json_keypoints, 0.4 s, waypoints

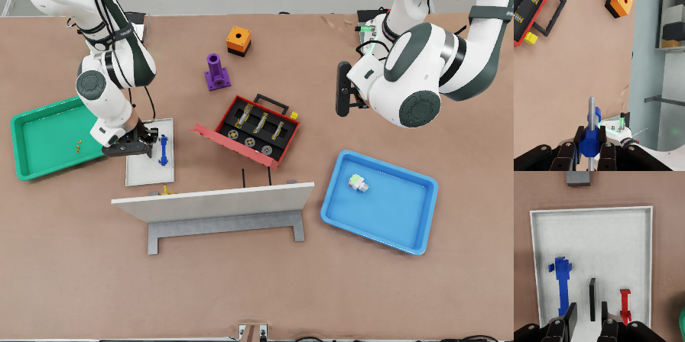R 411 -347 62, 0 1 -100, 10 -100 -1, 31. L 317 295 295, -71 -4 -70, -70 -4 71, 21. Camera 850 35 1043, -33 -1 -94, 0 100 -1
{"right": {"points": [411.2, -348.6, 181.9, 408.2, -322.2, 62.1, 413.2, -372.6, 61.6]}, "left": {"points": [402.3, 300.2, 379.6, 302.8, 294.3, 309.7, 331.8, 296.1, 280.5]}}

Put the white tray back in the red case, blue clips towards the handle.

{"right": {"points": [411.1, -349.4, 143.9, 408.3, -324.0, 24.0, 413.5, -374.5, 23.9]}, "left": {"points": [402.3, 300.2, 379.6, 310.2, 294.8, 302.3, 324.4, 295.7, 287.9]}}
